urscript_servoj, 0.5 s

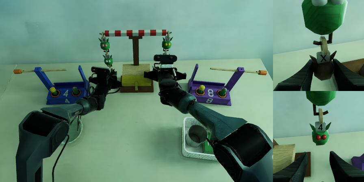R joints 31 116 -82 -79 29 97, 522 -119 183, 86 -5 -50, -6 -100 -1, 43. L joints -20 130 -76 -17 -31 12, 572 120 100, 93 -19 -33, -20 -98 -1, 38. Camera 16 -12 766, 56 1 -83, 0 -100 -2
servoj([0.5470, 2.0172, -1.4236, -1.3744, 0.5065, 1.6889]) # right
rq_move(146) # right
servoj([-0.3530, 2.2690, -1.3228, -0.3029, -0.5329, 0.2104]) # left
rq_move(159) # left

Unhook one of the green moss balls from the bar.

rq_move(144) # right
servoj([-0.3122, 2.2396, -1.2927, -0.2278, -0.5351, 0.1578]) # left
rq_move(182) # left
